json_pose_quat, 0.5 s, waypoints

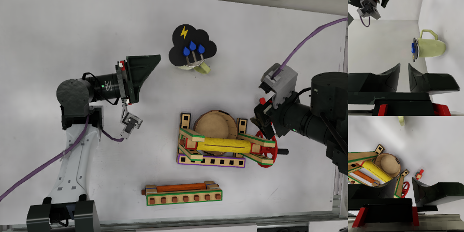R 438 -101 182, 27 31 -91, 67 -74 -5, 48. L 543 168 166, 21 -98 0, 1 0 -100, 22. Camera 449 208 702, -5 -17 -98, 4 -99 16
{"right": {"position": [0.438, -0.101, 0.182], "rotation": [0.100, -0.914, -0.347, -0.187], "gripper": 0.048}, "left": {"position": [0.543, 0.168, 0.166], "rotation": [0.079, -0.069, 0.704, -0.702], "gripper": 0.022}}

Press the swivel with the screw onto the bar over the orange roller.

{"right": {"position": [0.459, -0.188, 0.118], "rotation": [0.021, -0.973, -0.214, -0.085]}}
